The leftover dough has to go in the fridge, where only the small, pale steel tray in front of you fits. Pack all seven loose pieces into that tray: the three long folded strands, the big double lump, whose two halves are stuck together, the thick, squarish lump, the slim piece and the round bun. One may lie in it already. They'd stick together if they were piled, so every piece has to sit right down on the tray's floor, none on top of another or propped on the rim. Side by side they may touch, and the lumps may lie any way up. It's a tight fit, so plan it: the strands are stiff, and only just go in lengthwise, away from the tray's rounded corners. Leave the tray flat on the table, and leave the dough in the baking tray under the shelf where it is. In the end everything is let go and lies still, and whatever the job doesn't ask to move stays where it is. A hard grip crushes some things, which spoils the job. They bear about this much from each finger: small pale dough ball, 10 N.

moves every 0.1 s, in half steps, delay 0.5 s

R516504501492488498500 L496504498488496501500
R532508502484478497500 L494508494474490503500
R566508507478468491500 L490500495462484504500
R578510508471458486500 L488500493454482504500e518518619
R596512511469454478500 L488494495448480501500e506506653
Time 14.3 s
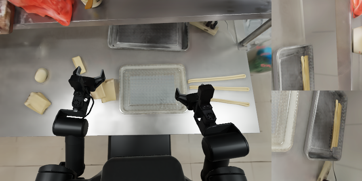C578 R556679294489557581599498515107e572673179 L441681320513527595599501486107e429677184

R596512511469452476500e680346549 L474492495448476501500
R562510505483472485500e607392523 L478500497460484502500e436474619
R566512503483472481500 L473504487442480501500e374442622
R568522495473456479500 L463502482426474498500e245350627
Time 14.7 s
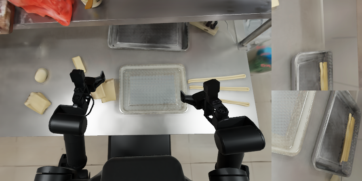C578 R561682293473569568593500537107e587669188 L439686316504552585600501495107e430678193

R596522503472450467500 L453514470406468493500e204270645
R594526499472448467500 L423542446382456494500e236240649
R594526499476450465500 L385568428366444497500e295242636
R598522501482450461500 L352576426364436503500e354264613
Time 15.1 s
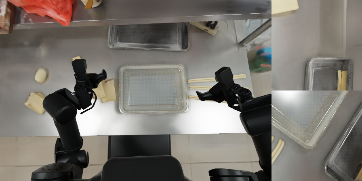C578 R576684295466582546578498562107e617645198 L441688317498568573600499504107e425677212

R578518502486452467500 L341562438383436508500e406312579
R572514508492456470500 L360538459412444508500e445364553
R552512507495468476500 L409514485456464508500e473420527
R538508504497478484500 L466502504492490506500
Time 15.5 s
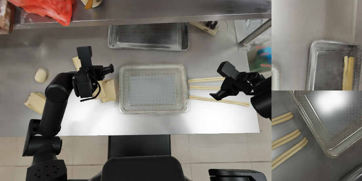C578 R592688295473595516549499587107e628617208 L452683319509581557599489500107e401661229

R518504503498488492500
R506502500
hold
hold
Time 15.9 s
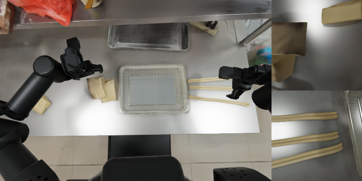C578 R609692295495600502516499599107e628617212 L435692309502600502595498532107e386635242

hold
hold
hold
R501528484500502500481
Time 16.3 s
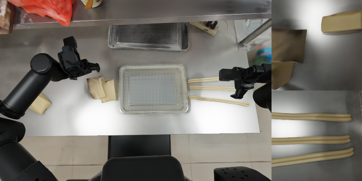C578 R613692295500600500509500600107e628617213 L433693310500600500594500534107e385632243

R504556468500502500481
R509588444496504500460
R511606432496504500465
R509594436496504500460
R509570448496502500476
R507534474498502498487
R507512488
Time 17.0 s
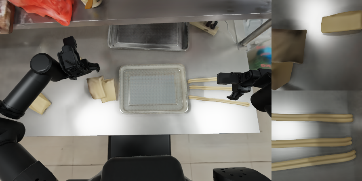C578 R613700292500600502510498599086e628616211 L433693310500600500594500534107e385632243

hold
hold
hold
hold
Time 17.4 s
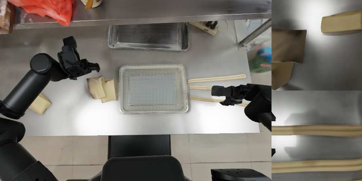C578 R614716282500600501513499599042e628617209 L433693310500600500594500534107e385632243

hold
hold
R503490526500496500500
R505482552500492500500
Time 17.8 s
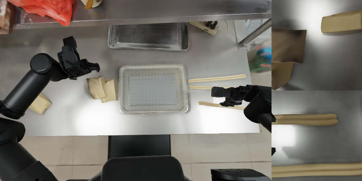C578 R614717281501600500513500599040e628617209 L433693310500600500594500534107e385632243

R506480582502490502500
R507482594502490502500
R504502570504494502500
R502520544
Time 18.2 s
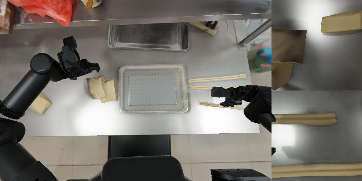C578 R615717281501600500512500599040e628618210 L433693310500600500594500534107e385632243

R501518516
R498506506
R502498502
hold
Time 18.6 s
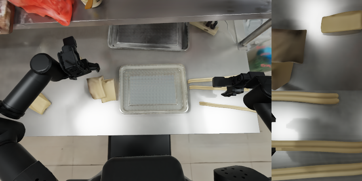C578 R616714295500600499504501600040e624630214 L433693310500600500594500534107e385632243

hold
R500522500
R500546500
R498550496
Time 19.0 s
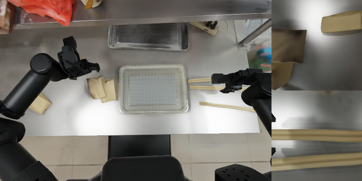C578 R616717299500600500504500600040e621635217 L433693310500600500594500534107e385632243

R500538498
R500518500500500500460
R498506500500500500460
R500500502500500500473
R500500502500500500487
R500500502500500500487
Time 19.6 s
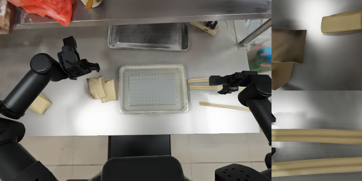C578 R616724299500600500504500600040e620638218 L433693310500600500594500534107e385632243

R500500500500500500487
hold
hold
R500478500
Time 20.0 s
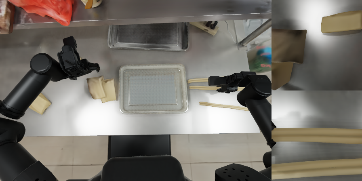C578 R616726299500600500504500600014e619639219 L433693310500600500594500534107e385632243

R500458500
R502432504
R500420502
R473434511
R449454515
R407472523502496502490
R382482530
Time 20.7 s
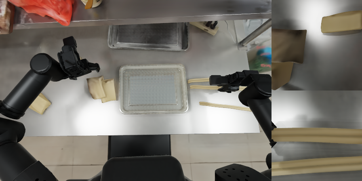C578 R616722299500600500504500600014e620637218 L433693310500600500594500534107e385632243

R364494533
R364498535502496502490
R362500535
R362502535502496502490
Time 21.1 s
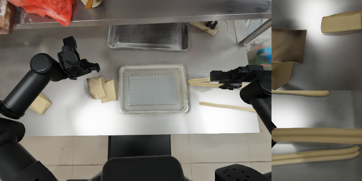C578 R609709300501600499505501600014e621634219 L433693310500600500594500534107e385632243

R362504533
R366504533500496502490e432514575
R368504533e428504578
R372502536
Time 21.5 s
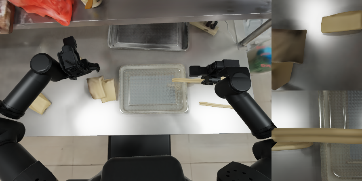C578 R584708306501600500503500600014e612644228 L433693310500600500594500534107e385632243

R370506533500496498490
R368508531
R382514528e409490555
R397520527500498500490e416484546
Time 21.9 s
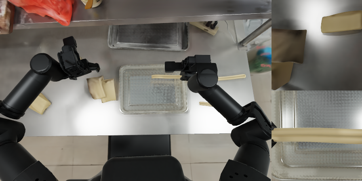C578 R556710313499600500501500600014e598651241 L433693310500600500594500534107e385632243

R437526521
R463534510
R490526501
R496510498
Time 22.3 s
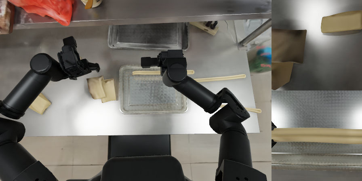C578 R529712319500600500500500600014e579652254 L433693310500600500594500534107e385632243

hold
hold
hold
R500520500
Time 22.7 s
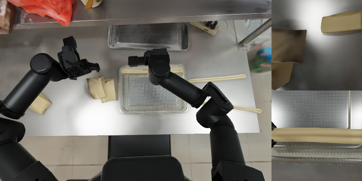C578 R518717323500600500499500600014e567651259 L433693310500600500594500534107e385632243

R502538502500502502490
R502540498
R502530498
R500516498500500502514
R500506498500500502513
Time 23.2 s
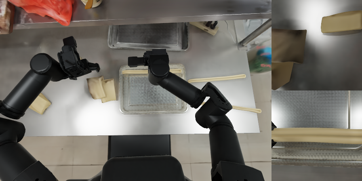C578 R517718323501600500499500600014e566652259 L433693310500600500594500534107e385632243

R500502500500500500510
R502500500e506492506
Re506492506
R504498502
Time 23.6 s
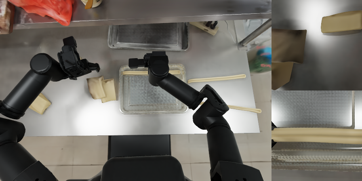C578 R518724323500600500499500600014e565654257 L433693310500600500594500534107e385632243

hold
hold
hold
hold
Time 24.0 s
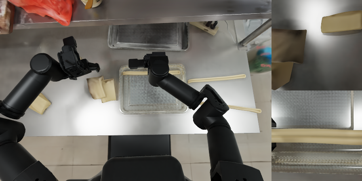C578 R517725323499600500499500600025e565653258 L433693310500600500594500534107e385632243

hold
hold
hold
R502474500
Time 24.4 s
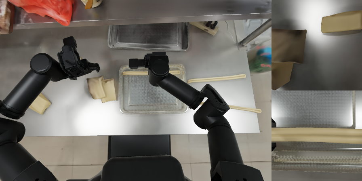C578 R518725323499600500499500600025e565653258 L433693310500600500594500534107e385632243

R500448500
R518440503
R536446500
R578462496500498500500
R602470493e597472481
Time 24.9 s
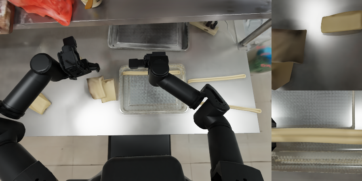C578 R517724323499600500499500600025e566653258 L433693310500600500594500534107e385632243

R627484488500498500505e608470469
R629488488502496498505
R633496487502498498506
R631500487
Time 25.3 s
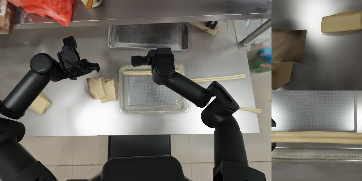C578 R523714322499600500499500600025e574649258 L433693310500600500594500534107e385632243

R633500485498498500500
R633500487
R635500487500500498505
R635502487500500498500
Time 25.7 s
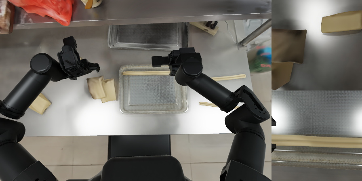C578 R548710320499600500497500600029e594644252 L433693310500600500594500534107e385632243

R635504485500498498505
R639504485
R625512486
R611518490498500500500
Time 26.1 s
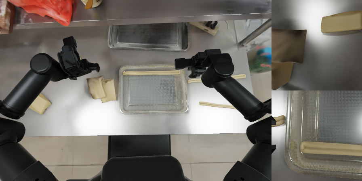C578 R571710318499600500494500600031e607639242 L433693310500600500594500534107e385632243

R571528490
R544534494
R514526497
R504512496
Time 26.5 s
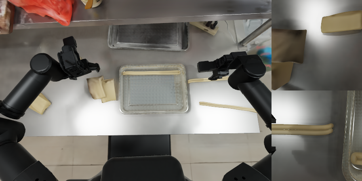C578 R601711315500600501492499600037e617632234 L433693310500600500594500534107e385632243

hold
hold
hold
hold
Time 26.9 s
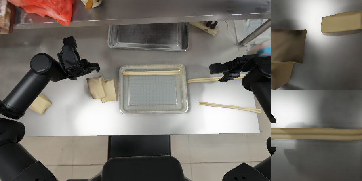C578 R614716314500600500492500600037e618631233 L433693310500600500594500534107e385632243

R500526498
R500550498
R500552494
R500540496
R500520498500500500462
R498506498500500500462
R500500500500500500475
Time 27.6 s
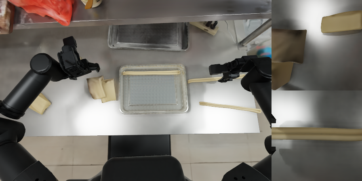C578 R615719314500600500492499600037e617632233 L433693310501600500594500534107e385632243

R500500498500500500484
R500500498500500500484
R500500498500500500484
hold
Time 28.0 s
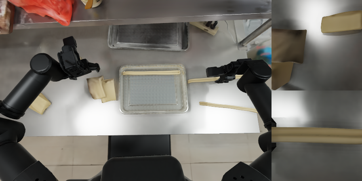C578 R614726313500600500492500600021e614635235 L433693310501600500594500534107e385632243

hold
R502478500
R502454500
R498424504
R494408508
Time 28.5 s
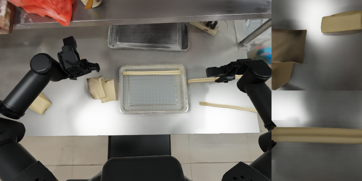C578 R614726313500600500492500600016e615635234 L433693310501600500594500534107e385632243

R459420510
R425438510502502500490
R381462508
R361478511
R347494508502498500490
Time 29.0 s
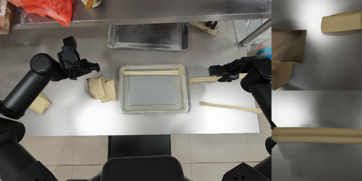C578 R614716312500600499492501600016e618631232 L433693310501600500594500534107e385632243

R349500506502500500490
R349504506
R351504506500500502490
R351504506
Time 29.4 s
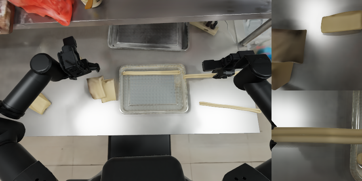C578 R598705313500600499495501600016e618630233 L433693310501600500594500534107e385632243

R349504506502500502490
R351508506
R355512507500502500490
R370522505
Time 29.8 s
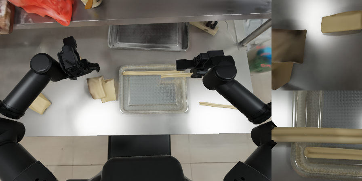C578 R569706314501600500496500600016e608638242 L433693310501600500594500534107e385632243

R380532506
R424544504500502500490e431508523
R462548504e460508508
R494526506
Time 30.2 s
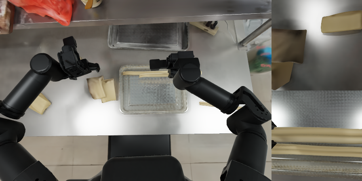C578 R539708315500600500498500600016e591645253 L433693310501600500594500534107e385632243

R494508500
hold
hold
hold
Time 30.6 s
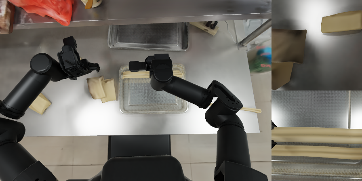C578 R519715316500600500499500600016e574648259 L433693310501600500594500534107e385632243

hold
R498518504
R498536506502500500490
R500538500
R500530496
R500514498500500502514
R500504498500500502512
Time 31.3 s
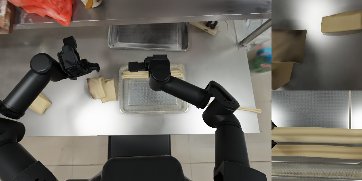C578 R518718316500600500499500600016e572649259 L433693310501600500594500534107e385632243

R500500500500500500509
hold
hold
hold
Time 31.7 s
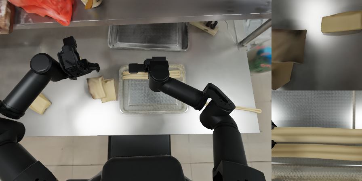C578 R518725317500600501499499600017e570652258 L433693310501600500594500534107e385632243

hold
R500472502
R500444502
R522436497
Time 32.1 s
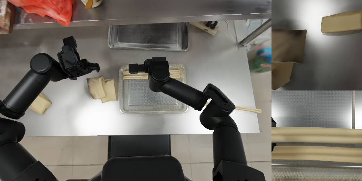C578 R518725317500600501499499600026e571652258 L433693310501600500594500534107e385632243

R545446486
R584464470500504500500
R608474457
R629486448500506500505
R629494444500504500505e614470430
R629498444500504500505e606464421
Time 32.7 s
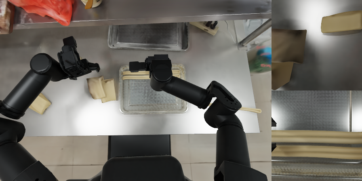C578 R520715315500600500499500600026e576648258 L433693310501600500594500534107e385632243

R631498447500504500500
R631500445500506500500
R631500443
R631500443498504498500
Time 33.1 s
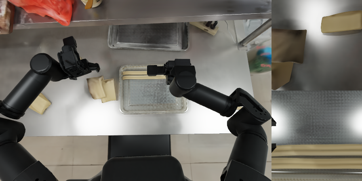C578 R539710308500600501502499600028e594645251 L433693310501600500594500534107e385632243

R633498445498506498500
R633498445500506498505
R635498445500506498505
R637502443498506498505
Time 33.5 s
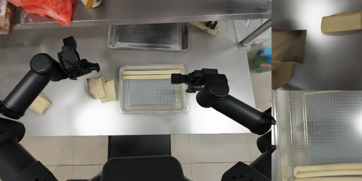C578 R569710296499600501505499600032e615635232 L433693310501600500594500534107e385632243

R641502445498506496500
R629510446498506496500
R617518448498506498500
R578530462
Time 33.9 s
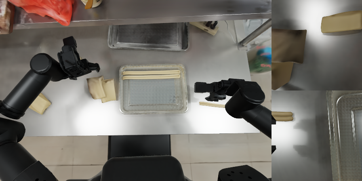C578 R592710287499600501508499600034e626621217 L433693310501600500594500534107e385632243

R549538476
R514526491
R504510494
hold
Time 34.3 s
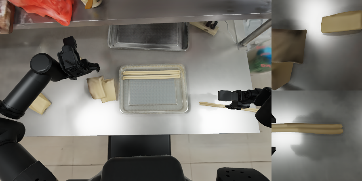C578 R621711275499600501511499599038e630604208 L433693310501600500594500534107e385632243

hold
R500524500
R500548502
R496550498
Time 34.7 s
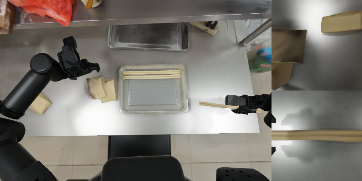C578 R629717271500600500513500599038e630604207 L433693310501600500594500534107e385632243

R498540498
R500520498500500500462
R500508498500500500462
R500500500500500500475
R500500498500500500489
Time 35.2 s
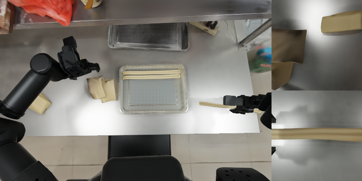C578 R629722272500600501512499599038e629608208 L433693310501600500594500534107e385632243

R500500500500500500489
R500500500498500500489
hold
hold
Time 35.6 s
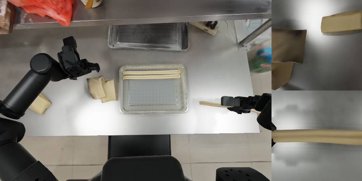C578 R629726272500600501513499599012e629611209 L433693310501600500594500534107e385632243

hold
R498478500 L502520502498500502500
R498458502 L504540506496500504500
R473438513 L510560505494500504500
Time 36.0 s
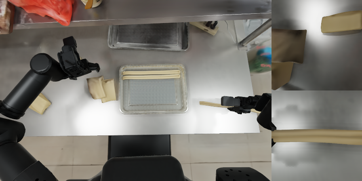C578 R629726272500600500512500599012e629610209 L433693310501600500594500534107e385632243

R447430521 L510572505492500506500e523504527
R404442535502494500490 L508564500492500506500e521496527
R384458542502494500490 L502544504496502506500
R363478547502492504490 L502522504
R365488547502492502490 L502508500
